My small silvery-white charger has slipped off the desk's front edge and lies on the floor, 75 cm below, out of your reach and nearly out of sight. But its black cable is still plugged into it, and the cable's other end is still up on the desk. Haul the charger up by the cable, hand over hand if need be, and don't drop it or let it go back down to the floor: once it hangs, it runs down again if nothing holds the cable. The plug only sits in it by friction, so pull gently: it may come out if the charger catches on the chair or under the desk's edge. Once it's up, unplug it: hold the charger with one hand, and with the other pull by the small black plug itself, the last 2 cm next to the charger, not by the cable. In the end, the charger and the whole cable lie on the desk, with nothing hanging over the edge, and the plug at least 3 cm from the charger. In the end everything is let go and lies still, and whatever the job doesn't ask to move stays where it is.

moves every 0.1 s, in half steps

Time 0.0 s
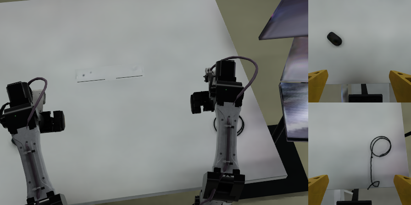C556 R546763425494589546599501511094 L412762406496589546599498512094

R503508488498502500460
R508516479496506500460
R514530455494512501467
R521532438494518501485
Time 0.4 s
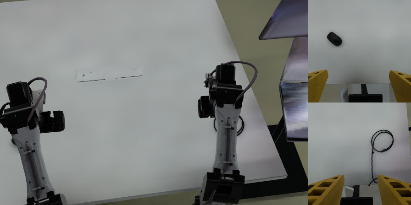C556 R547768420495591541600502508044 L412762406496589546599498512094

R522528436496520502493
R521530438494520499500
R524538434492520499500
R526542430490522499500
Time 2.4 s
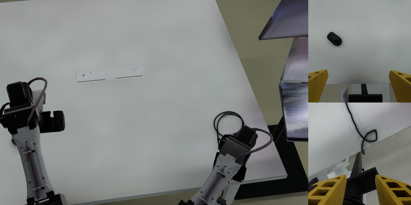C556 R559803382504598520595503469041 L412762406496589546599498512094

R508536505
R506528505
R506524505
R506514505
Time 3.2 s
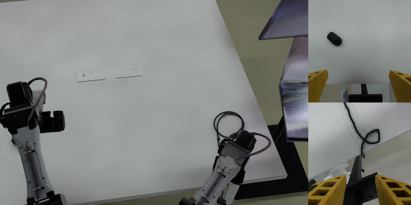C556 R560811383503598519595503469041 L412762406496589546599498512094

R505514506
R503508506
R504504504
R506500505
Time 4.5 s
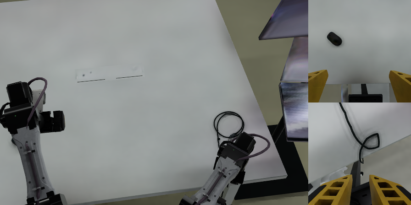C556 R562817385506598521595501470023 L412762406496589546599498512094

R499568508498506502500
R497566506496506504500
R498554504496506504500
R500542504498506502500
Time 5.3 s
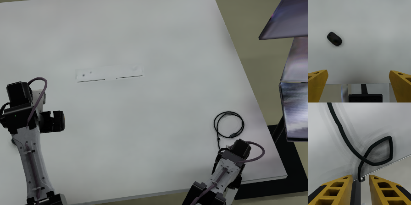C556 R562832387505598519595501468023 L412762406496589546599498512094

R498512502
R498514502
R500514504
R498516504
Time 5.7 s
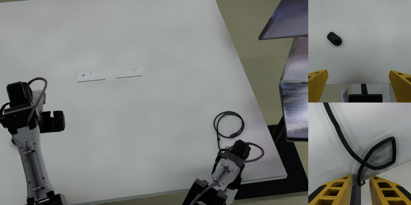C556 R563834388505598520595501468023 L412762406496589546599498512094

R498514504
R496514498
R495514494496504504500
R495514494496504504500
R495514494496504504500
R495514494496504504500
R495514494496504504500
R495514494496504504500
R495514494496504504500
R495514494496504504500
R495514494496504504500
R495514494496504504500
R495514494496504504500
R495514494496504504500
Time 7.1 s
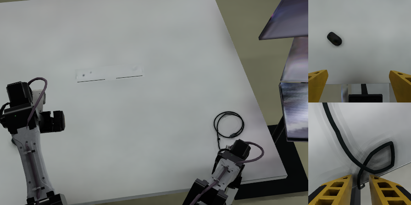C556 R563834389506598521595501468023 L412762406496589546599498512094

R496506498496504504477 L500500500500500500460
R498500500496504504477 L500500500500500500460
R496500496496504504495 L500500500500500500478
R496500496496504502500 L500500500500500500495
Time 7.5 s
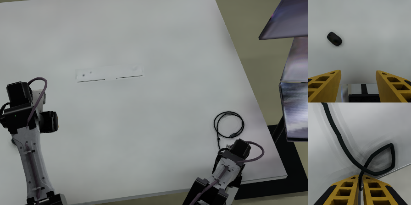C556 R563834389506597522595501468003 L412762406496589546599498512052

R496500496496504502500 L510502503502502498500
R496500496496504502500 L520504506502504496500
R496500496 L545508514509508493500
R496500496 L569508520515512491500
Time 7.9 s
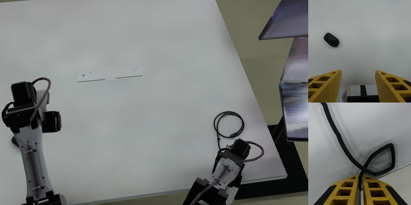C556 R563834389507597521594501467003 L416765409499588547600497508050

R496490500 L585510519517514487500
R498482504 L589506518518514483500
R499478506 L573504512515510485500
R504454520 L573506514514510483500
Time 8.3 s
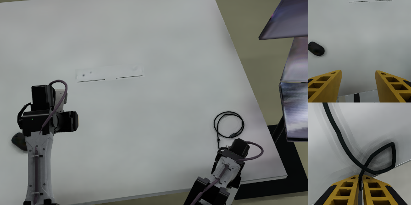C556 R562834387504599516594502467003 L429768412508584554600491499050

R505432531 L579506517516512483500
R509426539508500495498 L573504512513512485500
R510418551514500495498 L573506510513512485500
R505416557514500495498 L575506515515512485500
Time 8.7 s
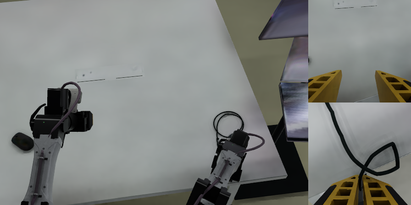C556 R561825391503599516595502468003 L441770416518579559598485490050

R503420556514500495498 L571504512513510485500
R502422566518500496498 L568506508511510485500
R500424572520500496498 L565504510511510485500
R495422580522500496498 L569504512513512485500
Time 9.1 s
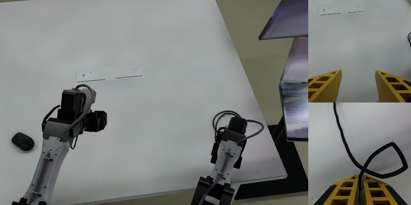C556 R561815400504598521596502471003 L453773420527573563596480482050

R497440558518502496498 L548500504509508491500
R497442558518500498498 L546502504507508491500
R496438566520500496498 L551502510511508489500
R493428584524496496498 L563506514511512489500
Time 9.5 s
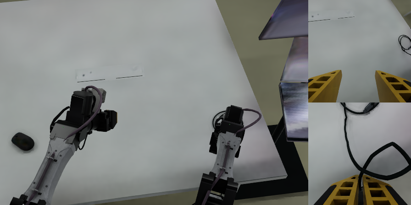C556 R559809408505596526596502472003 L462773422534567566594476475050

R494438570522498496498 L548510506505508492500
R496434574524498496498 L549512510505508492500
R495428580526498496498 L555516515507510491500
R494420594531496495498 L563520516507512491500
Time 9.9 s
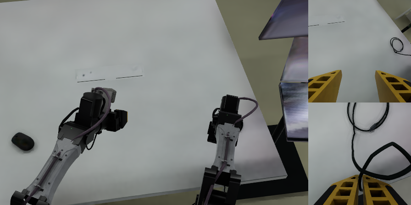C556 R558803417506594532597502475003 L471774424542561567591473468050

R495428578528498496498 L547520508503508492500
R494428574528498496498 L550518506503508490500
R493424580528496496498 L558516507503510488500
R490414593530494497498 L568520508501512488500
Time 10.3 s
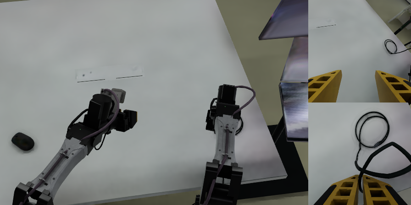C556 R557797427506591540597503478003 L480776426548556567588470463050

R493426576526496498498 L550520502499510492500
R492428574526496498498 L552520499497510490500
R491422578528496496498 L558516499499510486500
R488414591530494497498 L570520498497512484500
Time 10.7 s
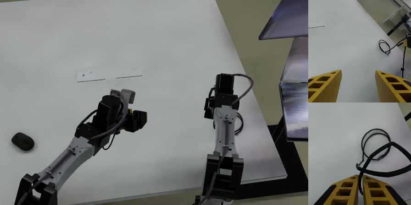C556 R555791437506588547598503481003 L489778427555552565584465458050

R492422574528496496498 L552524497495510488500
R492422572528496496498 L553524495493510487500
R489418577528496496498 L559520493493510483500
R488410591530494497498 L571522490492512481500
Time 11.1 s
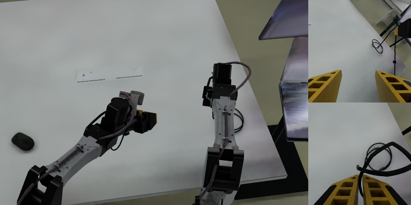C556 R554785446506584553599503484003 L496781427561549563579460455050

R492422572526496498498 L553522489491510487500
R490420569528496498498 L553524489491510485500
R488416573528494496498 L559520491493510483500
R484408587532494497498 L571524488490512481500
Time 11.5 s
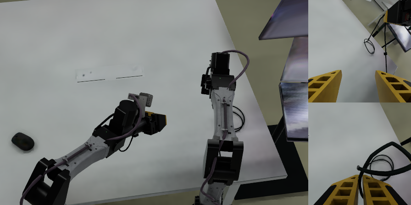C556 R552778458506579560599503487003 L507783427569543558572451451050

R488418569528494498498 L553526487489510487500
R490420565526494498498 L553524489489510487500
R488414573528494496498 L559520489491512483500
R483408583530492497498 L569522488492514481500
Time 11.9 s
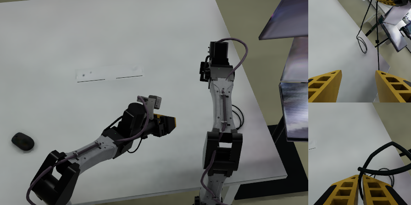C556 R551770469505574567599503489003 L516786426575539553565444450050

R484422565526492496498 L553520489491512487500
R486420563526492496498 L553520489491510487500
R486416569527490494498 L561512491493510483500
R483406581531490495498 L573514490492512481500
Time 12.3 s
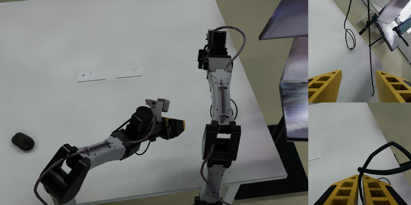C556 R550763479504568573600503491003 L524791424580535548559437449050

R485422561524490496498 L557512491493512485500
R485426553522492496498 L553500495495510486500
R486428549522492496498 L548484500499508484500
R484426551524490496498 L550484500499508484500
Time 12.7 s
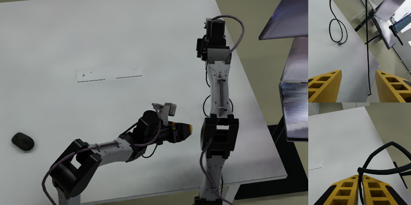C556 R549758489504563578600502494003 L531795423584533544553432450050

R484430543522490496498 L546484500499508486500
R487438533518492496498 L542482502501508488500
R488446527516492497498 L536476501501506488500
R486450523514492497498 L534474503503506490500
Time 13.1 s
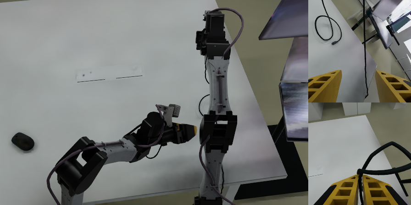C556 R548753494503559581600501495003 L535796422586531541550429450050

R486454519514492499498 L530476503503506490500
R486456517514492499498 L530476503505506490500
R487456515514494499498 L530478503505506490500
R486456517512494497498 L530478503503506490500
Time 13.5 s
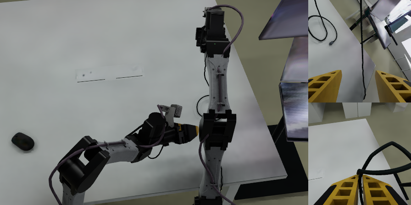C556 R548752497503557582600501496003 L536797422586530541548428450050

R487460513512492497498 L526476502503504492500
R489460511512494499498 L522476504505504492500
R490458505512494499498 L522474504505504494500
R490458503514494499498 L520474506505504494500
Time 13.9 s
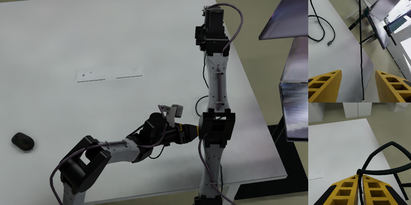C556 R548751498503557582600500496003 L537796422587529540547427450050

R490460503512494499498 L518476506505504494500
R490462501512494499498 L518478504505504494500
R490466499510494499498 L514484501
R492478499508496501498 L510490499
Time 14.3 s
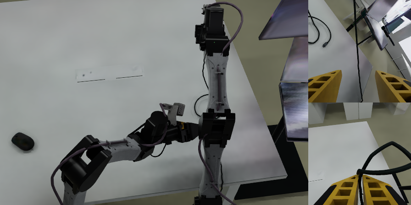C556 R547749499502554584600500497003 L539794422588527539545427448050

R494480497506496501498 L504494500
R496484496 L502496502
R499488494
R501488494
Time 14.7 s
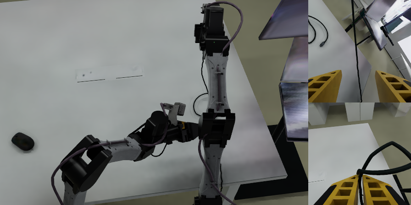C556 R546748499501553585600500499003 L540794422589526539544427448050

R501488494
R501488494
R501488494
R501492494
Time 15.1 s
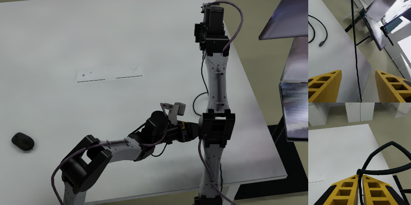C556 R546747499501553585600500499003 L540794422589526539544427448050

R501496494
R500496496
hold
R502506500
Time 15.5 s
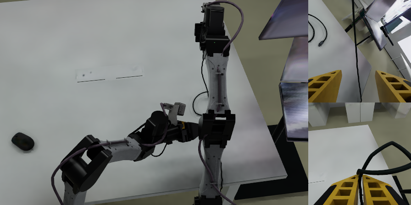C556 R546746498501552585600500499003 L540794422589526539544427448050

R502506500
R502506500
R502506500
R502506500
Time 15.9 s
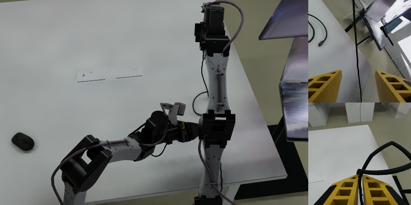C556 R546746498501552585600500499003 L540794422589526539544427448050

R500506500
R500506500
R502506500
R500506500
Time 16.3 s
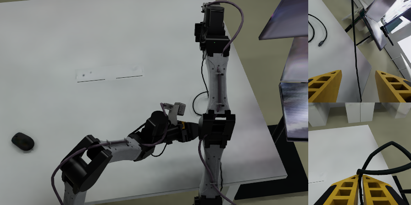C556 R546746498501552585600500499003 L540794422589526539544427448050

R500506502
R502506502
R502506502
R500506502
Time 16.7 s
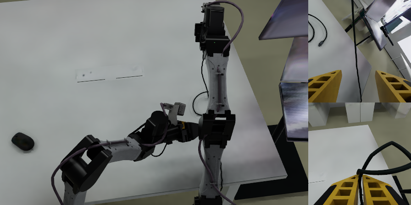C556 R546746498501552585600500499003 L540794422589526539544427448050

R500506502
R500506502
R502506502
R502506502
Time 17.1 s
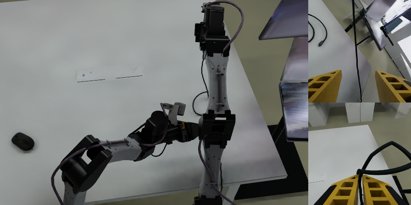C556 R546746498501552585600500499003 L540794422589526539544427448050

R500506502
R500506502
R500506502
R500504502
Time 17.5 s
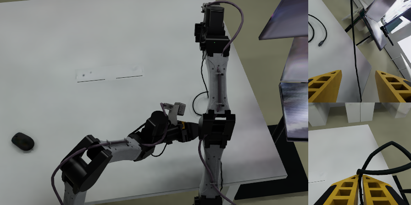C556 R546746498501552585600500499003 L540794422589526539544427448050

hold
hold
hold
hold
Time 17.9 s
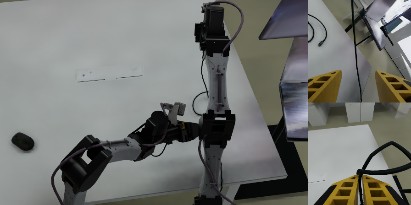C556 R546746498501552585600500499003 L540794422589526539544427448050

hold
hold
hold
hold
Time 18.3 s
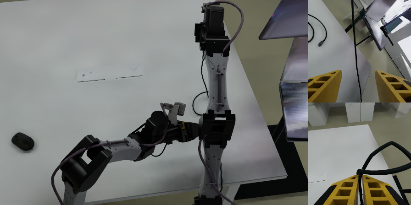C556 R546746498501552585600500499003 L540794422589526539544427448050

hold
hold
hold
hold
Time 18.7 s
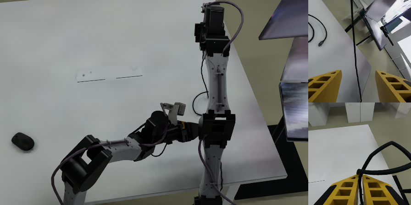C556 R546746498501552585600500499003 L540794422589526539544427448050

hold
hold
hold
hold
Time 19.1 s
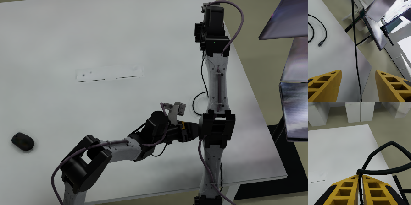C556 R546746498501552585600500499003 L540794422589526539544427448050

hold
hold
hold
hold
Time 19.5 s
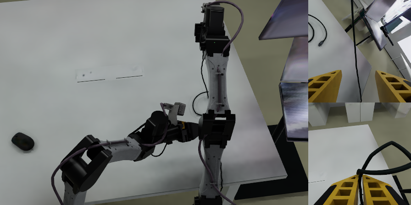C556 R546746498501552585600500499003 L540794422589526539544427448050

hold
hold
hold
hold
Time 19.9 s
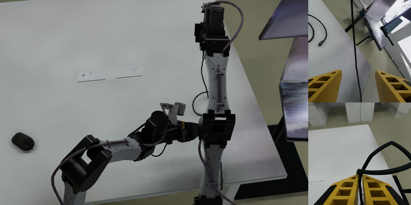C556 R546746498501552585600500499003 L540794422589526539544427448050

hold
hold
hold
hold
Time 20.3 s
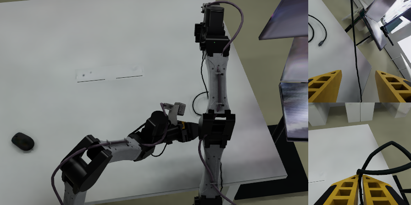C556 R546747498501553585600500499003 L540794422589526539544427448050

hold
hold
hold
hold
